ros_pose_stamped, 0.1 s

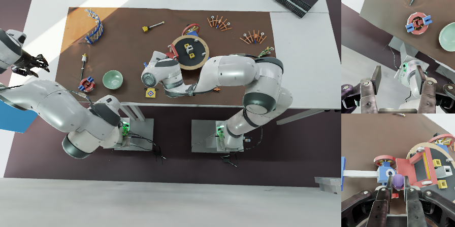R 361 82 199, 72 -9 -69, 28 -87 40, 20. L 168 650 367, 1 -1 -100, 51 -86 1, 55. Camera -219 11 1142, 25 1 -97, 3 -100 0
right_pose: {position: {x: 0.3606, y: 0.0824, z: 0.1986}, orientation: {x: 0.895, y: 0.213, z: 0.368, w: 0.136}}
right_gripper: {position: 0.0197}
left_pose: {position: {x: 0.1685, y: 0.6503, z: 0.3675}, orientation: {x: 0.965, y: 0.263, z: 0.004, w: 0.004}}
left_gripper: {position: 0.0546}

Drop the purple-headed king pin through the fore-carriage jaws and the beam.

right_pose: {position: {x: 0.3816, y: 0.0845, z: 0.1997}, orientation: {x: 0.920, y: 0.091, z: 0.365, w: 0.112}}
right_gripper: {position: 0.0000}
left_pose: {position: {x: 0.1682, y: 0.6501, z: 0.3675}, orientation: {x: 0.965, y: 0.263, z: 0.004, w: 0.003}}
left_gripper: {position: 0.0547}
